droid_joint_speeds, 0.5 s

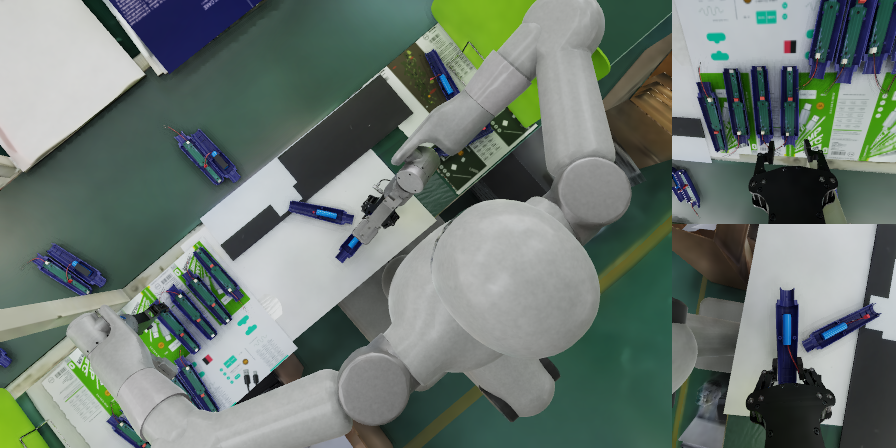R joints 83 35 -125 -123 55 34 4, 200 10 61, -6 44 -90, 98 22 4, 31. L joints -93 66 129 -57 96 -61 31, 355 560 81, -3 -9 -100, -8 99 -9, 49. Camera 187 141 1274, 5 -4 -100, -64 -77 0

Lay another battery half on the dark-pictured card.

[0.03, 0.06, 0.08, -0.07, 0.02, 0.08, 0.05, 1.00, -0.12, 0.04, 0.02, -0.05, 0.08, -0.07, 0.05, 0.29]
